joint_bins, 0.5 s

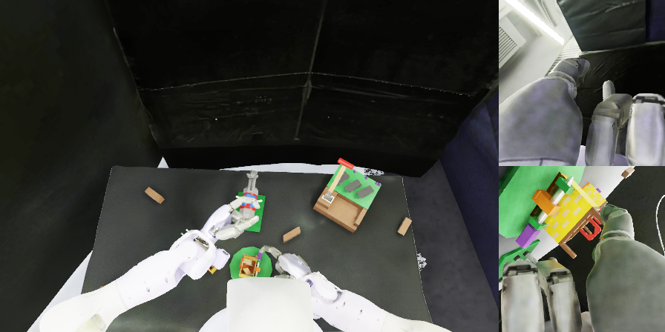R joints 28 -57 19 114 -95 -23 -20, 335 -28 69, 5 79 -60, -99 13 9, 84, tips -53 -55 198, -52 -153 195, -18 -81 94, 4 -77 91, 19 -89 78. L joints 60 -57 16 119 -19 -18 11, 418 3 373, -2 -96 27, 93 -12 -35, 31, tips -44 81 195, -41 120 194, -19 77 97, 5 76 97, 19 85 80. Camera 75 38 1285, 47 -2 -88, -2 -100 1

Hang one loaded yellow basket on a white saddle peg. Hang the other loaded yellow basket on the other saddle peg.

128 128 128 128 128 128 128 233 128 128 128 128 127 128 128 128 128 128 128 128 128 128 128 147 122 103 121 41 152 128 91 128 128 128 128 128 128 128 128 128 128 128 128 128 128 128
